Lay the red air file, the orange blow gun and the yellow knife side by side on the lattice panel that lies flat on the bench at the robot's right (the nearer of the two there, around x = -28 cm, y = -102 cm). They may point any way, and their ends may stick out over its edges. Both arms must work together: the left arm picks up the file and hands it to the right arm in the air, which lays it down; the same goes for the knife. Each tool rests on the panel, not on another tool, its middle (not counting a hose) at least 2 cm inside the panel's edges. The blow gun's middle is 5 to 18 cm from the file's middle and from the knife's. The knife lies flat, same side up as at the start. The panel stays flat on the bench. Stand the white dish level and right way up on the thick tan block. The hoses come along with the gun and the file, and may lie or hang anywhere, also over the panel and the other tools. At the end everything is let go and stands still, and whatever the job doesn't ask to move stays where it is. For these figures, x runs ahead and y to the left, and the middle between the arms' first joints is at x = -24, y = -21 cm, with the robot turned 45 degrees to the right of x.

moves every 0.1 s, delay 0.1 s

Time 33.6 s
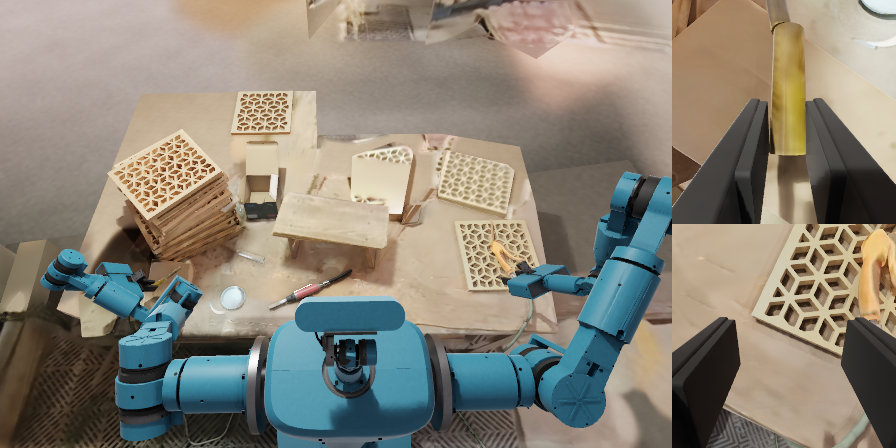C557 R632784379477585548591501541046e636647357 L345798380542585532560501420015e375773341

L521503510500508503490e505510490
L534505512499512503490e507514486
L547508512499516502490e509516484
L560511508499518500490e511517481
L570512502499519498490e512518480
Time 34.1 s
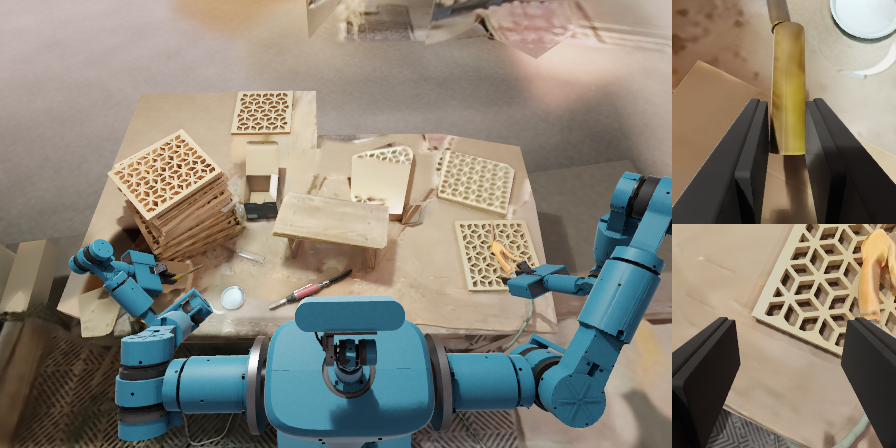C557 R632784379477585548591501541046e636647357 L366801387546586521539502408015e379778335

L575512494498520496490e512517480
L574510486497519495490e511515481
L566508482497516495490e510512483
L552505482498513495490e509509487
L530503487499508497490e505505492
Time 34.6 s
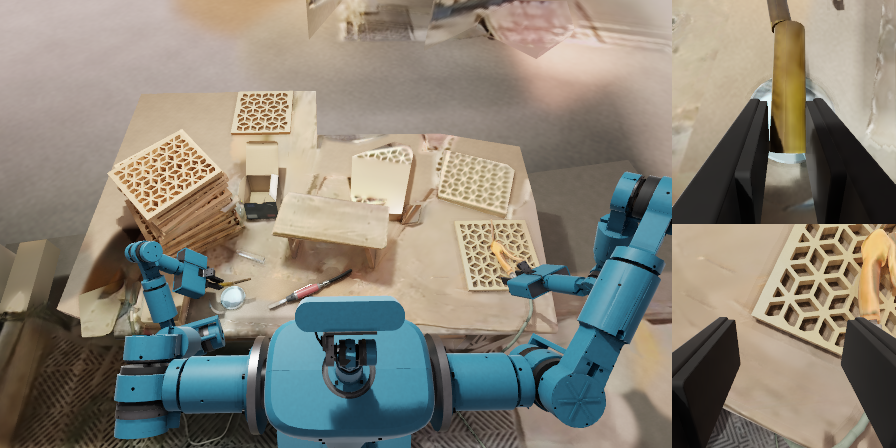C557 R632784379477585548591501541046e636647357 L403805381557582501507496400015e384785326

L510501495e502502497
hold
hold
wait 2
L503501502e501500501
L512501505499500500490e503500503
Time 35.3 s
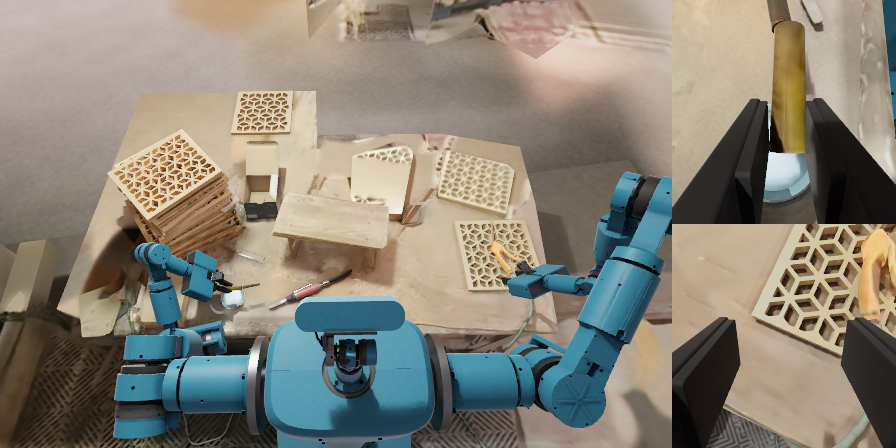C557 R632784379477585548591501541046e636647357 L406806380558581499505496400015e385787325

L522502509499501500490e505499506
L532503512499503500490e508499508
L542503513498504501490e510498510
L551503513499504502490e513498512
L559503511500505501490e515498512
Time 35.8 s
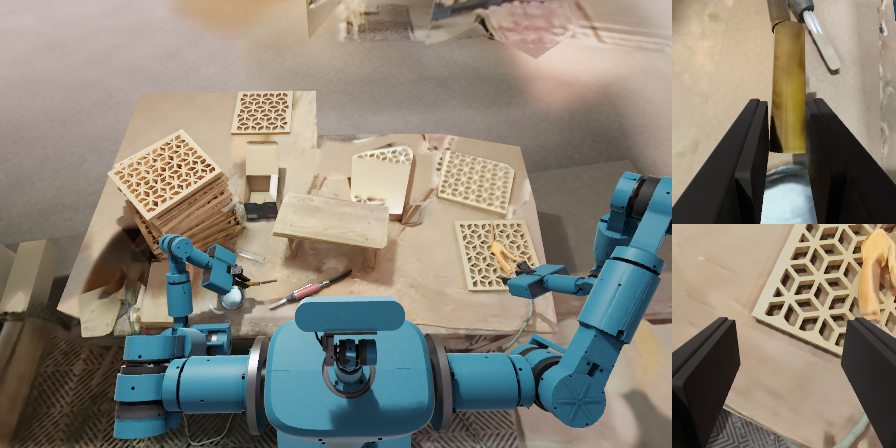C557 R632784379477585548591501541046e636647357 L426808386557582495501493400015e390786329

L565503508500506501490e516497513
L568503504500506502490e518496514
L570501499501506502490e519496513
L570500494502506501490e520496512
L567500490503506501490e520495511
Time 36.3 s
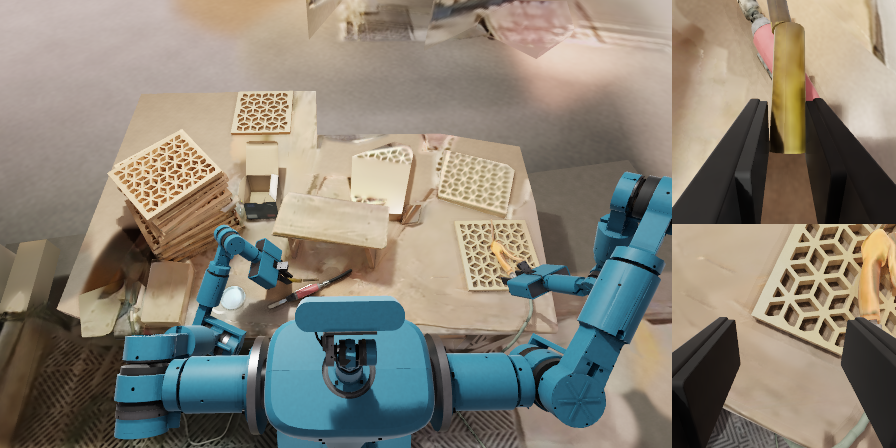C557 R632784379477585548591501541046e636647357 L463809388554584490491494401015e399784336

L563499486503506501490e519495511
L557499484503506501490e518495510
L549499483503505500490e516495508
L539499484502504500490e513496506
L528500488501503500490e510497505
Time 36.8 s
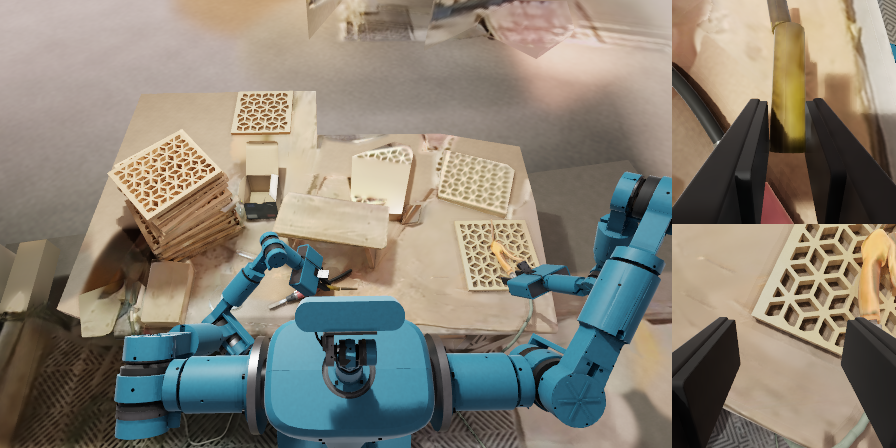C557 R632784379477585548591501541046e636647357 L492809380552585489482499402015e408782340

L516499493e506498503
L505500497e502499501
hold
hold
hold
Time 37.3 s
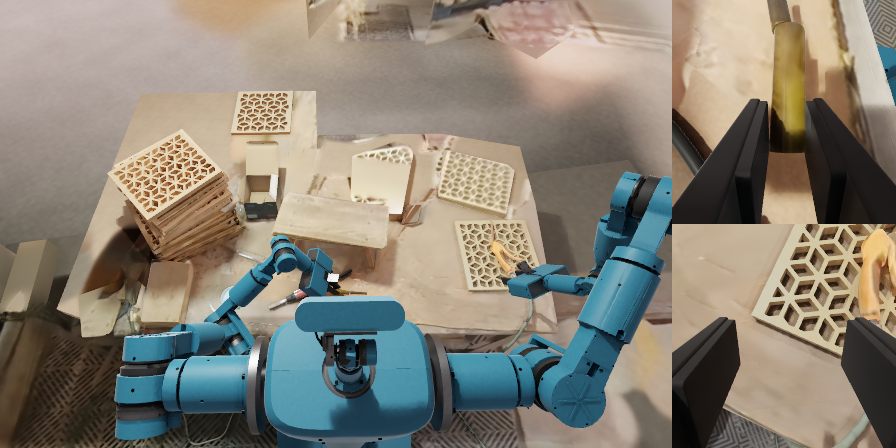C557 R632784379477585548591501541046e634648359 L496808379552585489481499402015e410781341

hold
R494501504501498500500e497501503
R478505514501492499500e486504510
R456510525502485497500e472508519
R431515531503479497500e460513526
R407521530503475499500e451520530
R386525522503472502500e445526530
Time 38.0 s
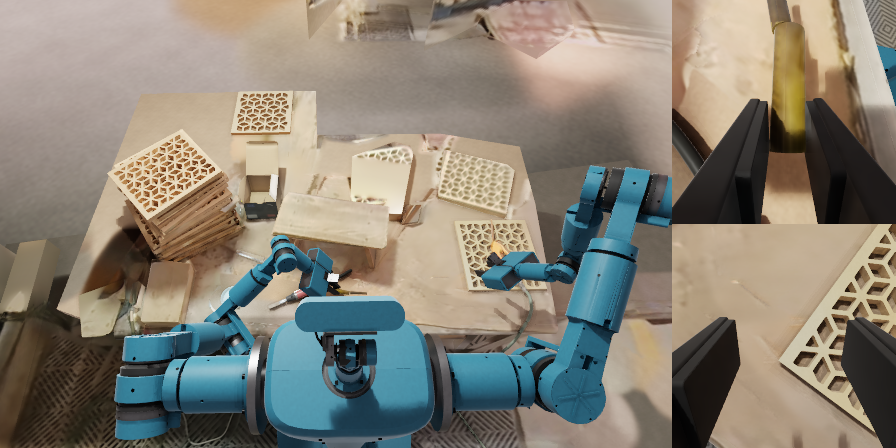C557 R603790392466583544574495567046e619653367 L496808379552585489481499402015e410781341

R369526508503471505500e442531527
R360524492503473507500e442533522
R359518476501476509500e444533517
R370510465500479510500e450531511
R389503462500483510500e458527506
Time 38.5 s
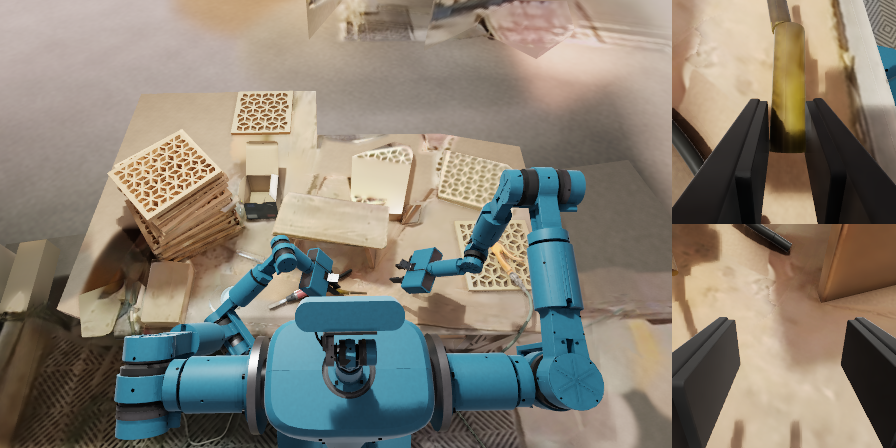C557 R531800386438575524534498594046e592668378 L496808379552585489481499402015e410781341

R417499466499488508500e469520503
R453498478499493505500e483512501
R483498491500497502500e494504500
R497500498
hold
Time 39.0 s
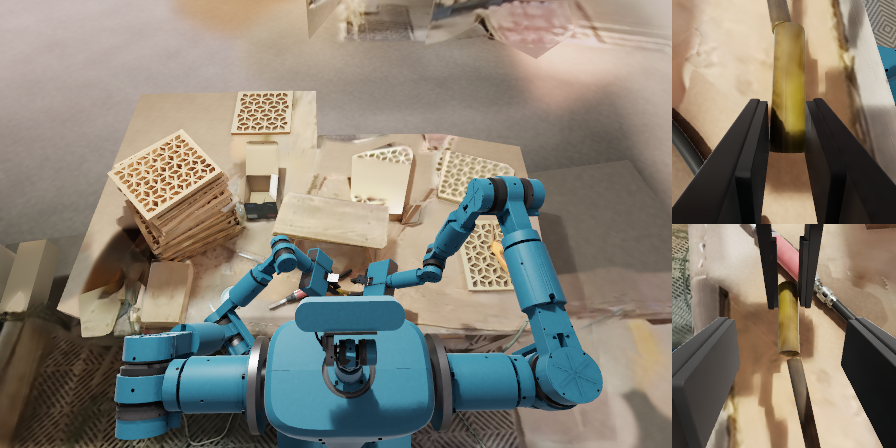C557 R507799376430569516522501597046e580677380 L496808379552585489481499402015e410781341

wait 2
R496510501e496509502
R489528503500499500500e490528504
R488531501e490531504
R494516499e495515502
R498504499
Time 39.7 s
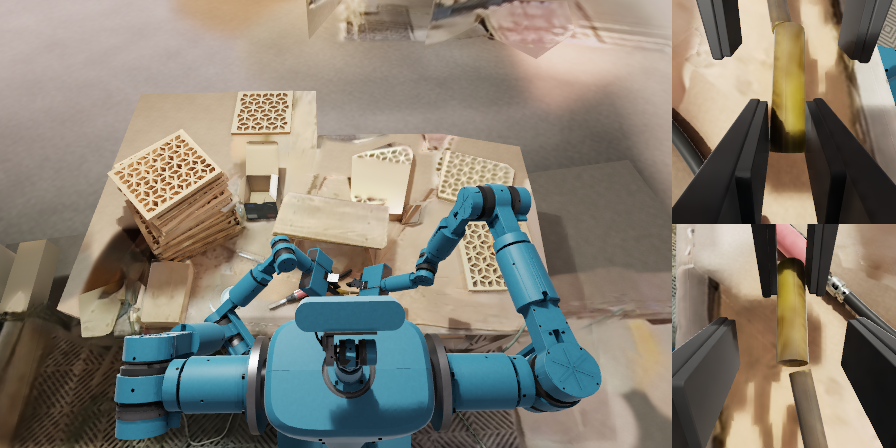C557 R503809376429569515521501598046e577685381 L496808379552585489481499402015e410781341

hold
hold
hold
R500500500500499500460
R500500500500499500460
R500499500500500500467
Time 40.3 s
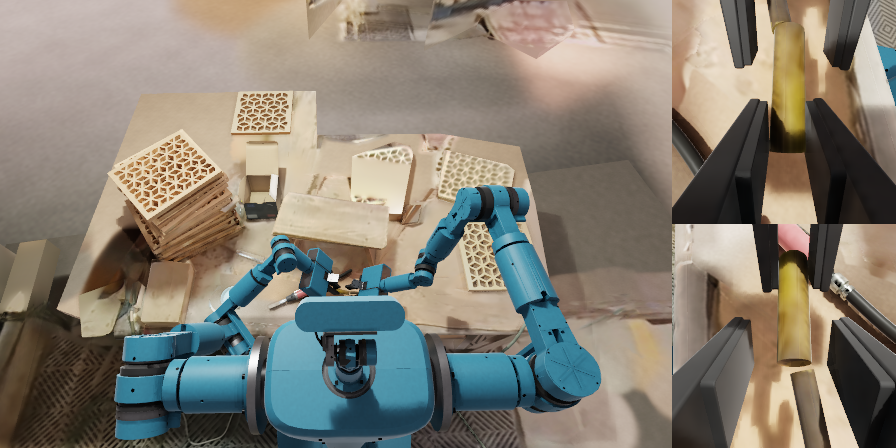C557 R504810377430570515521501598019e577685381 L496808378552585489480499402015e410781341

R500499499500500500482
R500500500500500500482
R500500500500500500482
L500500500500500500536
L500500500500500500536
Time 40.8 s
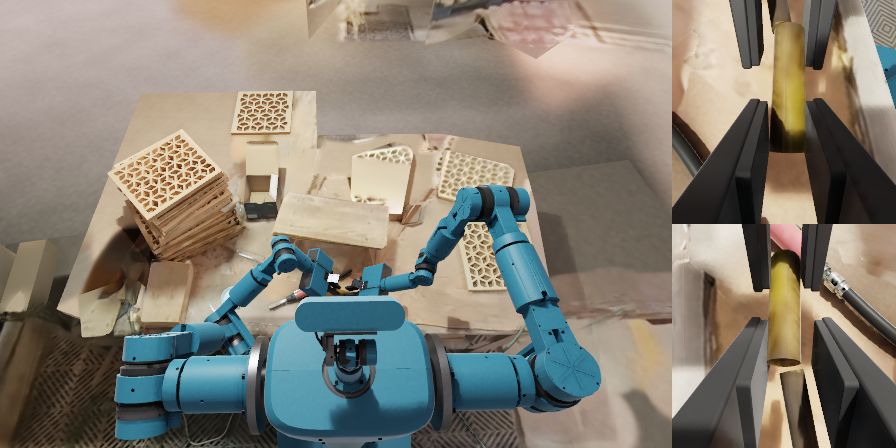C557 R504810377430570515521501598019e577685381 L496808378552585489481499402024e410781341

L500500500501501500527
L500499500501501500511
hold
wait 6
R510492499
R519483498
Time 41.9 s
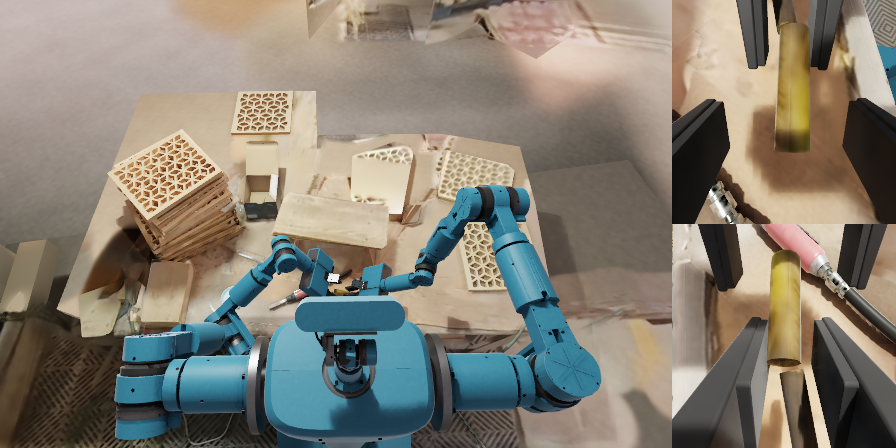C557 R505808376430570514521501598019e580682380 L497808379552585489480500402050e410781342

R529474498
R536467497
R538464498
R538464499
R538464499
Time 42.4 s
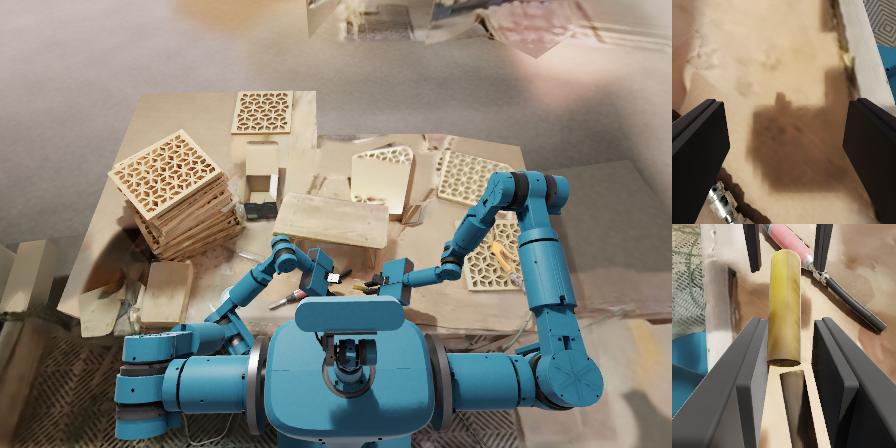C557 R523791374429569514520501598019e594667377 L497808379552585489480500402050e410781342

R538464498
R533470499
R527475500
R514486500
R503496502
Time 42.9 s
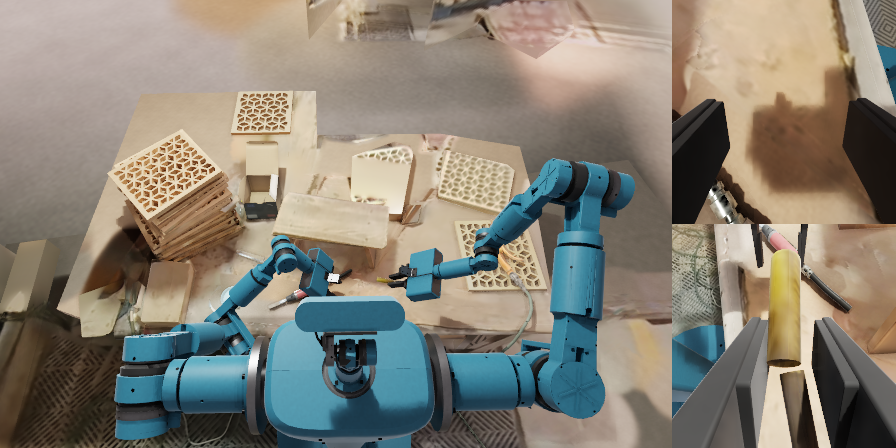C557 R538776373429569515521500598019e609652371 L497808379552585489480500402050e410781342

hold
hold
R513504511499505499490e503500499
R550512538498516498490e513501497
R594517563498528497490e525502495
R626515569498535496490e533503493
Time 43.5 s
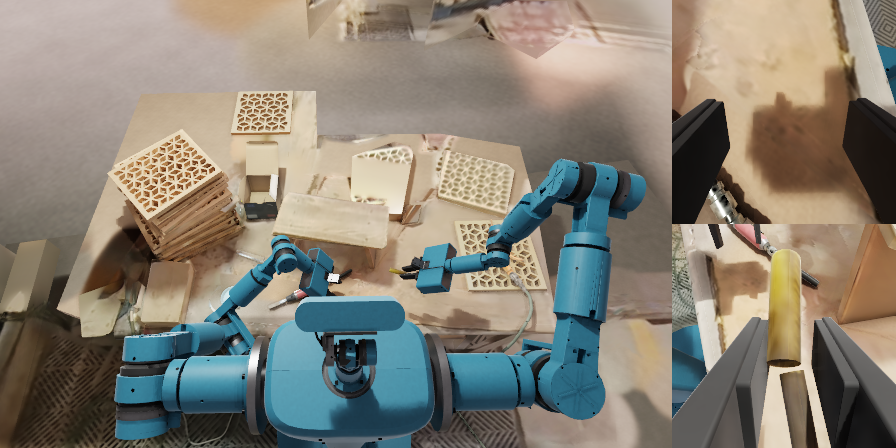C557 R560781389436572529544503590019e615652369 L497808379552585489480500402050e410781342

R637508557499535497490e535503491
R621502537501528498490e531504491
R578499518501517498490e520503494
R530499506500506499490e507500497
R505500501
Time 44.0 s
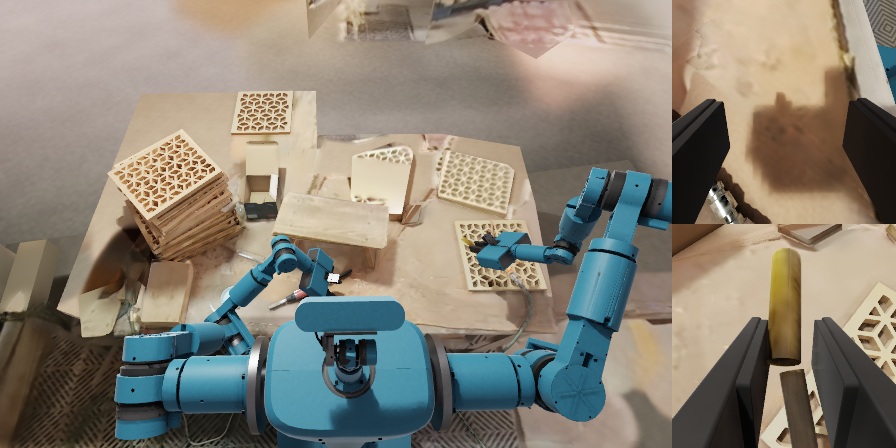C557 R610784407457574552578501563019e628654366 L497808379552585489480500402050e410781342

hold
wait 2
R506503504500502500490e501504502
R523513512500506499490e502514507
R545525521500511499490e504529514
R563535526499514498490e506542518
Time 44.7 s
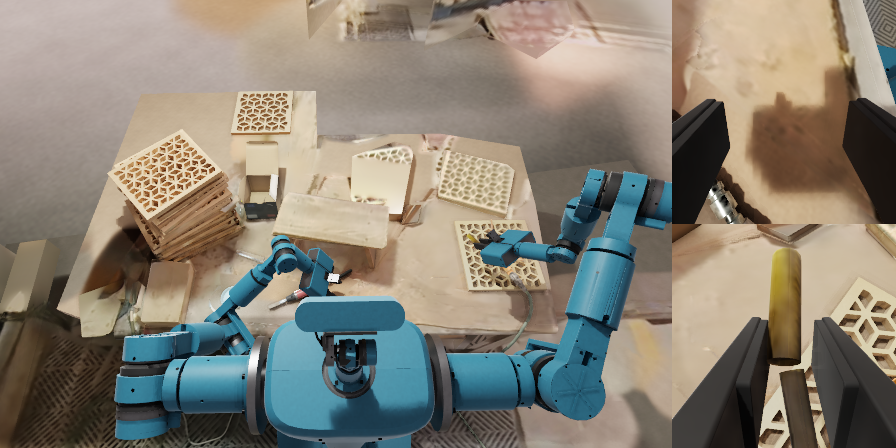C557 R620788413462574556583500556019e629662369 L497808379552585489480500402050e410781342

R573541527500514497490e507552518
R576542526502514498490e508560517
R573543522502512499490e509565513
R562540518502508499490e509565507
R548537515502505500490e508562502
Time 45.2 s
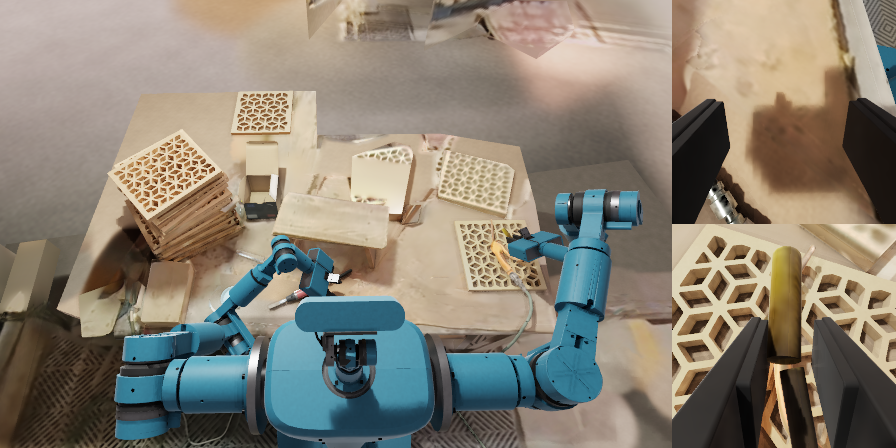C557 R659809429479572566594496534019e633690376 L497808379552585489480500402050e410781342

R534533511502502502490e507557498
R521528506501500503490e507548495
R511523502500499502490e505535495
R505514500e503521496
R501506499e501508498
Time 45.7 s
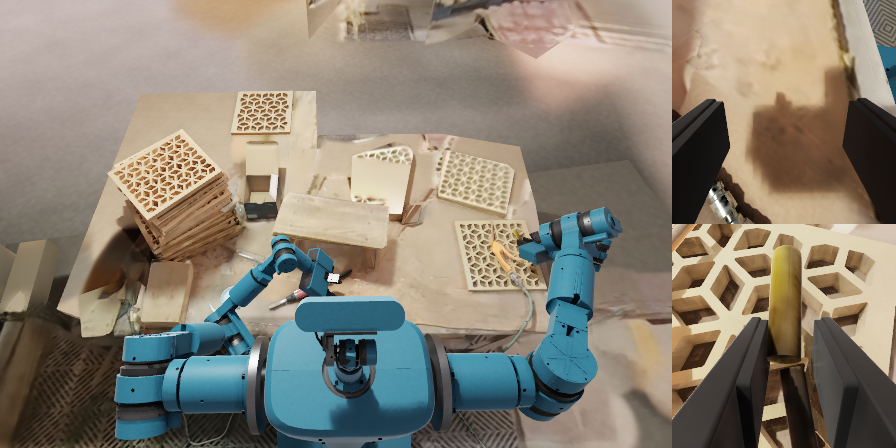C557 R669822433478570568595499532019e636712375 L497808379552585489480500402050e410781342

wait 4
R500501500
R500502500
R500502500
R500503500
R500503500
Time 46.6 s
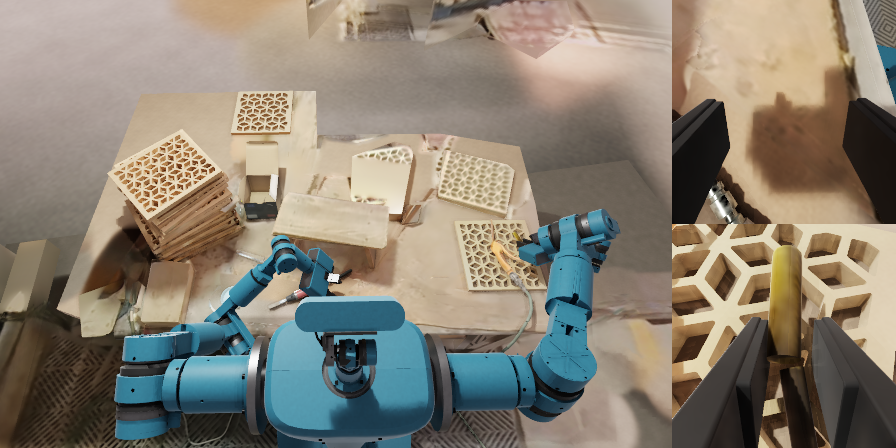C557 R669823432478570568595499532019e636714374 L497808379552585489480500402050e410781342

R500503499
R500502499
R500502500
R500502500
R500503500
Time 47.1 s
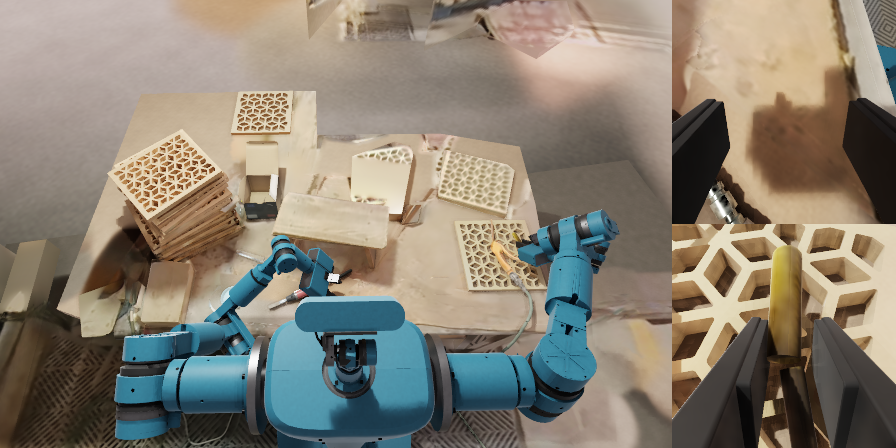C557 R669824432477570568595499532019e636715374 L497808379552585489480500402050e410781342

R500503500
R500502500
R500502500
R500502500
R500502500
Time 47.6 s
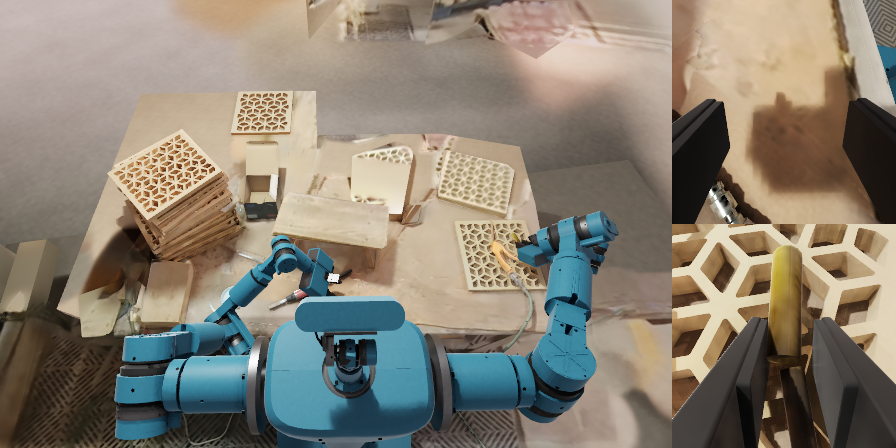C557 R669825432477570568595499532019e636716374 L497808379552585489480500402050e410781342

R500503500
R500503500
R500500500
R500500500
hold
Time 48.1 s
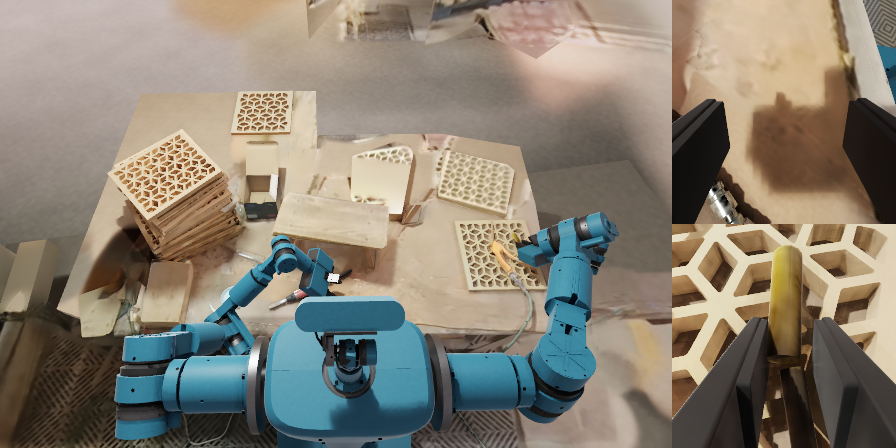C557 R670825433477569568595500532019e637717374 L497808379552585489480500402050e410781342

R500500499
R500499499
hold
R500500500500500500515
R500500499500500500515
R500500499500500500510
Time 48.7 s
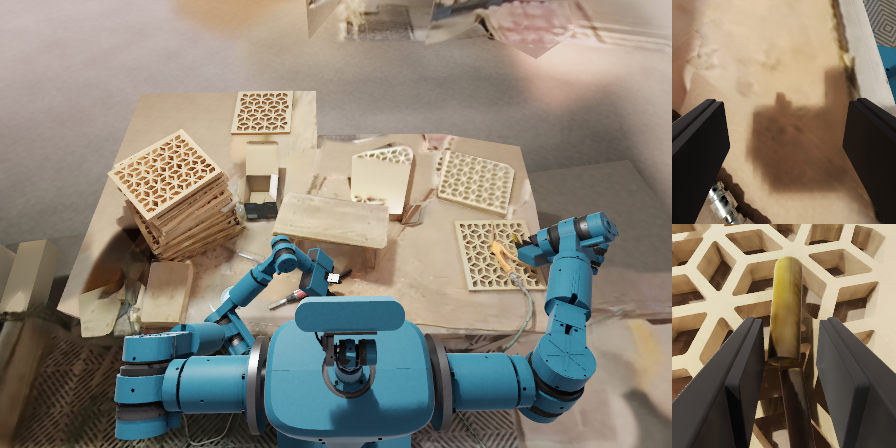C557 R670825432478569568595499531033e636716374 L497808379552585489480500402050e410781342

hold
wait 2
R500488500
R500476500
R489472495500500500521
R477471488500500500521
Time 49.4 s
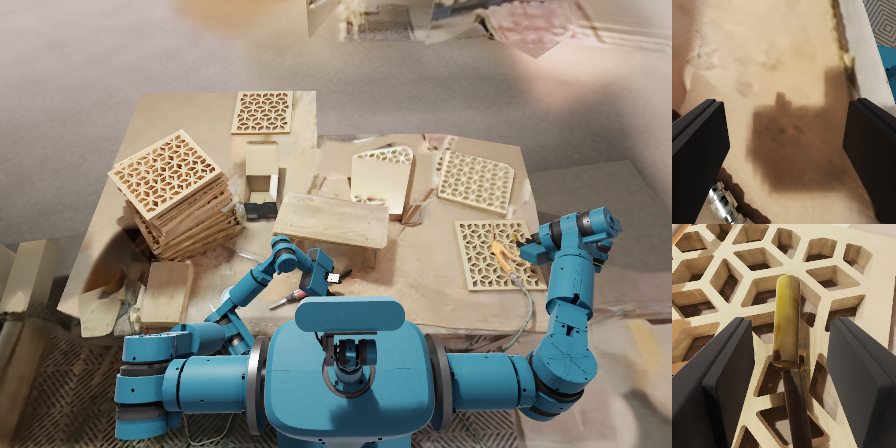C557 R668818430478570568595499531045e634708375 L497808379552585489480500402050e410781342

R470467485501500501509
R467464483
R467464482
R467464481
R472469485
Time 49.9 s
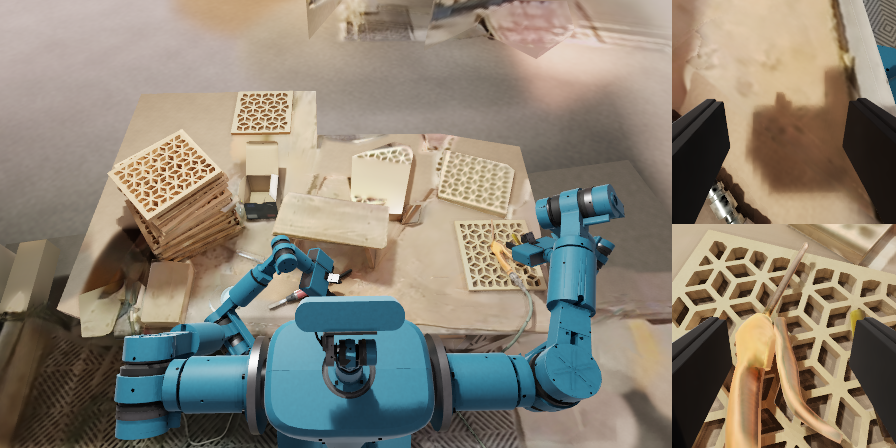C557 R650800420477570568595500532054e625689378 L497808379552585489480500402050e410781342

R477474489
R488486495
R497496500
hold
hold
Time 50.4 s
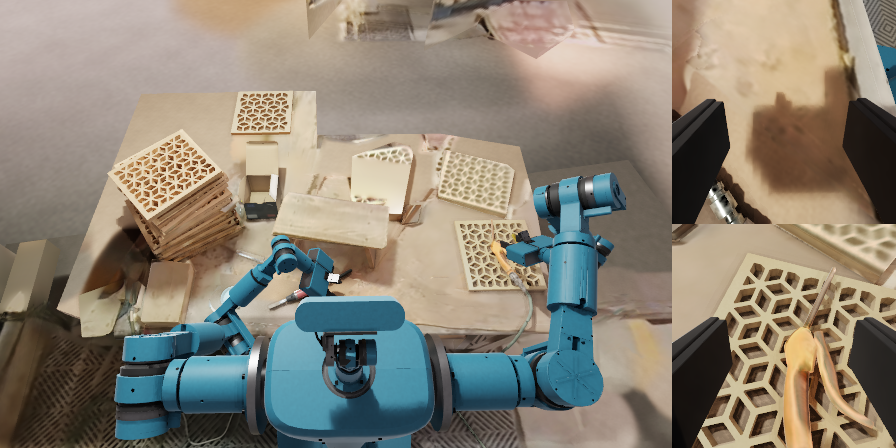C557 R644793417477569568595500532054e620680378 L497808379552585489480500402050e410781341

L495503501499498502500e499501499
L482510503498492506500e494503497
L466516505498485511500e487506493
L453519506498480514500e483507490
L446518506499476515500e481508489
L444516504500475515500e480507488
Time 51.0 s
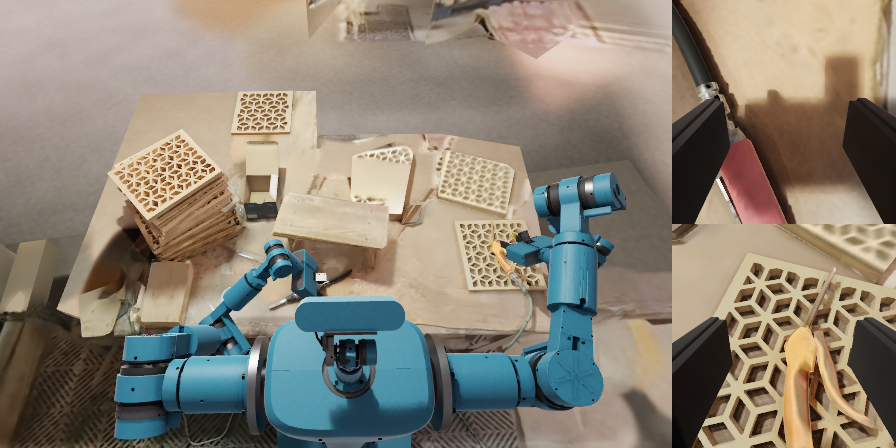C557 R644793417477569568595500532054e620680378 L476816382535594501513496401050e404783339

L449512503500477512500e482506489
L460508502500481509500e486504492
L476504500500489506500e492502495
L491501499500497502500e497501498
hold
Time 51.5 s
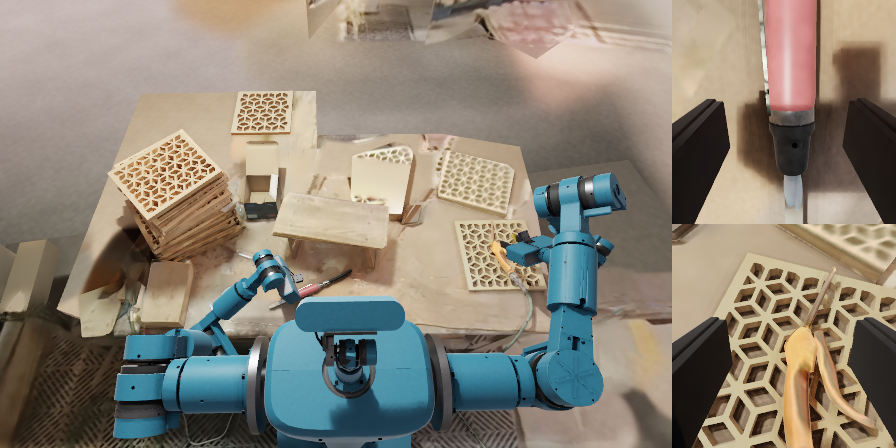C557 R644793417477569568595500532054e620680378 L459819383519598508540500408050e398786334

hold
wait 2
L501506499501499500500
L502511497
L502513497
L501514500
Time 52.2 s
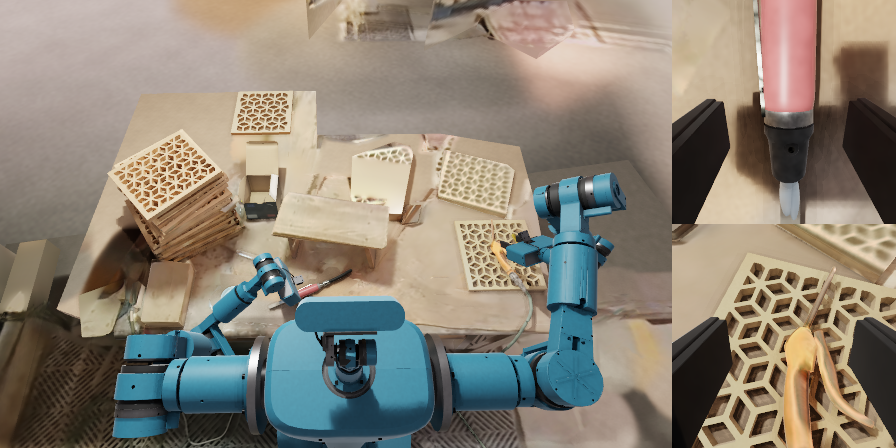C557 R644793417477569568595500532054e620680378 L459823382519598509541501409050e397787332

L500509500e505504492
L500507499e506505492
L502509499
L500508500
L499506500
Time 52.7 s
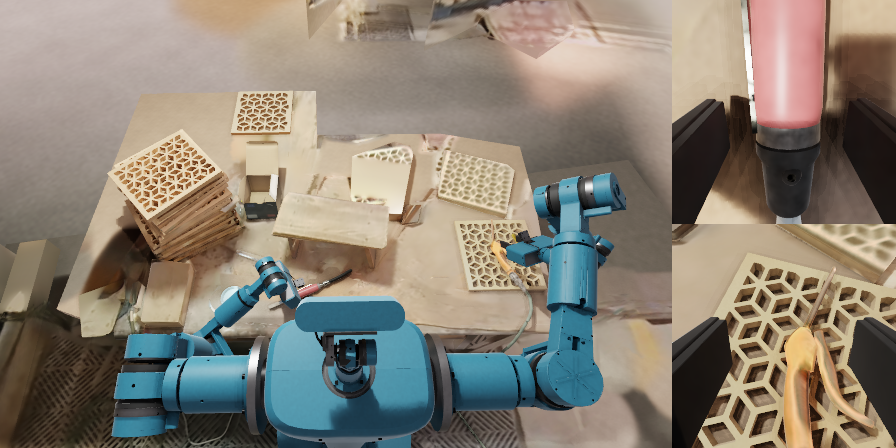C557 R644793417477569568595500532054e620680378 L460828382519598509541501409050e398788329

L500503500500499500460
L500501500500499500460
L500500500500500500463
L500500500500500500474
L500500500500500500474
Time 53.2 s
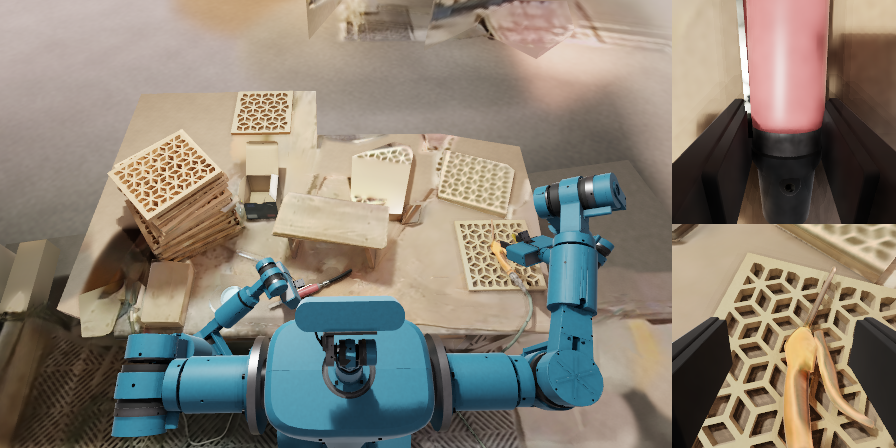C557 R644793417477569568595500532054e620680378 L459828382519598510542501409028e398789329

L500500500500500500474
L504496500500503500490
L508493500500506500490
L513488499500509500490
L517482499500512500490e517494513
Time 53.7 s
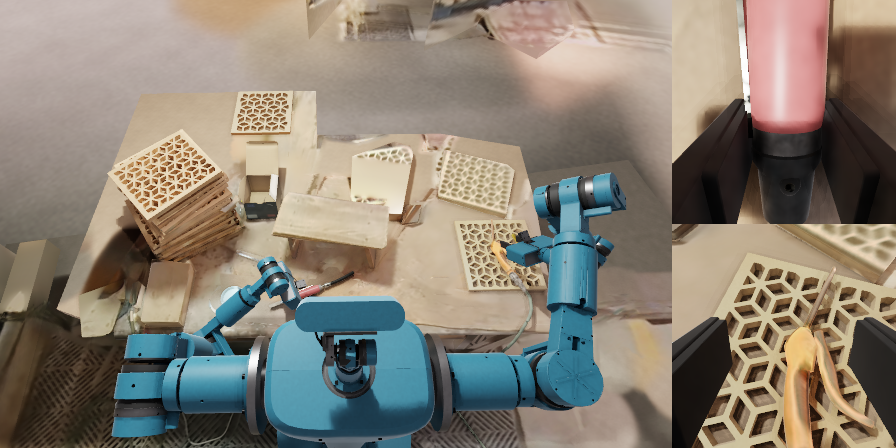C557 R644793417477569568595500532054e620680378 L461827381519598508536500407028e399788331

L521479500500514500490e521492515
L524477499500515500490
L523476500501515500490
L523477500501515499490
L522477500500516499490
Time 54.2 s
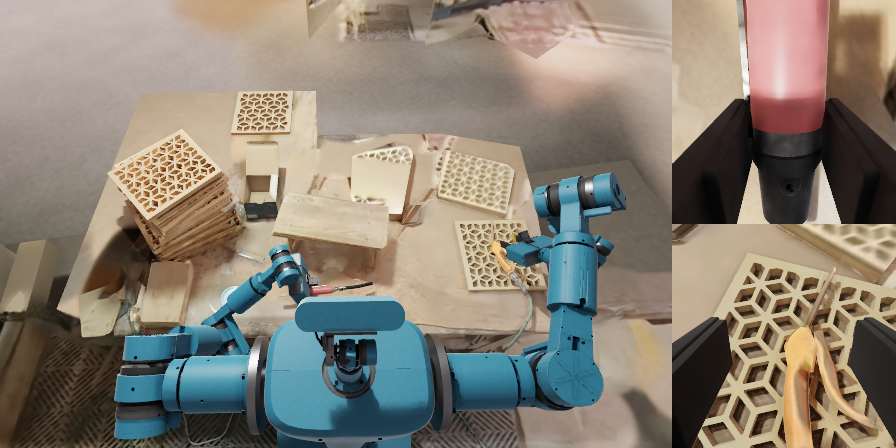C557 R644793417477569568595500532054e620680378 L474814380521598502506500400027e409781341

L522476500500516500490
L519480500500513500490
L516484500500510500490
L508491501501505500490
L503497501
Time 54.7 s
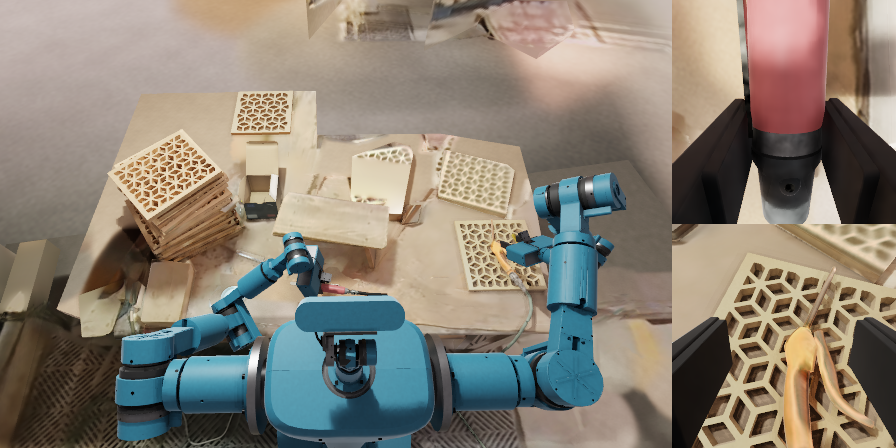C557 R644793417477569568595500532054e619680378 L483805380521598497484500401028e416774349

hold
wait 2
R495501500e498497500
R480504498e496492499
R460506496499498500500e494486498
R439506493498496500500e493480497
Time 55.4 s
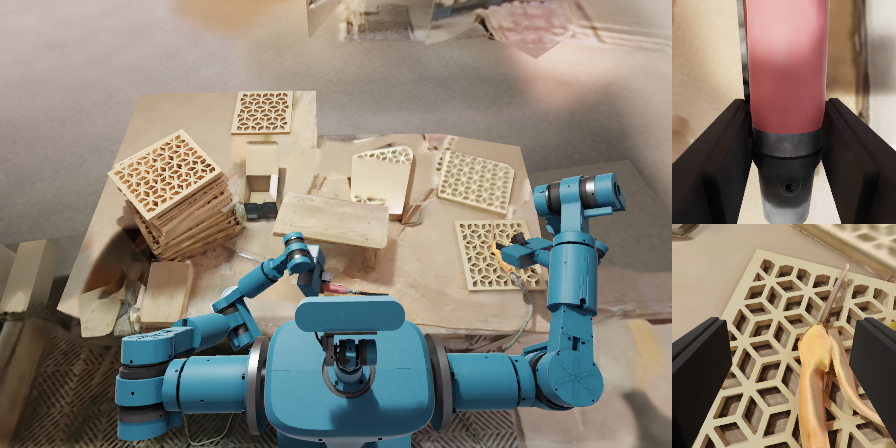C557 R636795416477570567594500533054e618676378 L483805380521598497484500401027e416774350

R421503488498493501500e493476495
R405498481497490503500e494475494
R397490475496487504500e494474493
R394481469496484504500e494473492
R401475466498483504500e495475491
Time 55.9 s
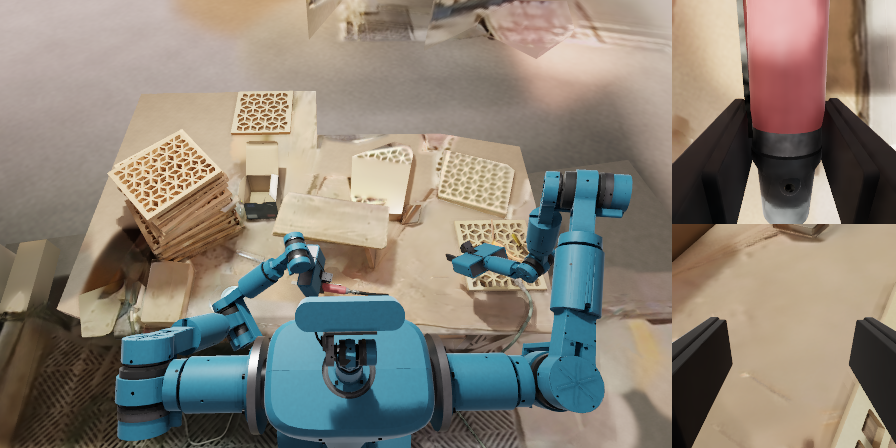C557 R584793403460573555584505554054e615664375 L483805380521598497484500401027e416774350

R415472465498484504500e497480492
R436475470499486503500e498483493
R463484482500491502500e498491496
R488494494e499496498
R498499499
